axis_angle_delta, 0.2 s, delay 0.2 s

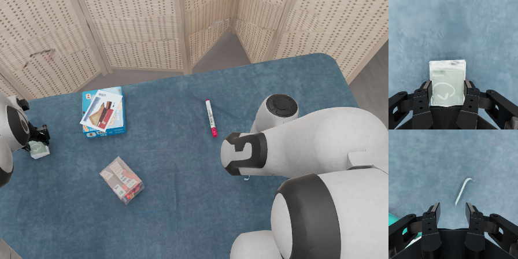R 309 -305 73, 0 0 -100, -12 99 0, 40. L 516 389 21, 2 0 -100, 19 -98 0, 45. Camera 9 -48 999, 42 -9 -90, -20 -98 0

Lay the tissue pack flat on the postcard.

right position: 0.0 0.0 0.0; gripper: 4.0
left position: 0.4 -1.2 2.6; rotation: -0.53 0.85 -0.03 0.6; gripper: 0.5
